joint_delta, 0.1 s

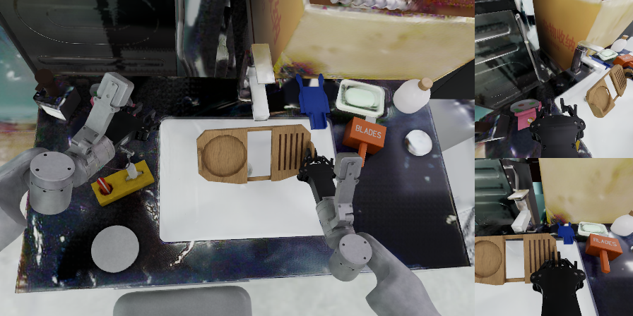R joints -21 63 -16 -121 57 1 -31, 453 -295 223, 94 5 -34, 5 -100 1, 6. L joints -45 49 58 -112 -75 34 24, 523 70 295, 73 -46 -50, -54 -84 0, 24. Camera 161 -5 1012, 34 -14 -93, -7 -99 13

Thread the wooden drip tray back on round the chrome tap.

R475473510520427412521494 L500500500500500500500501
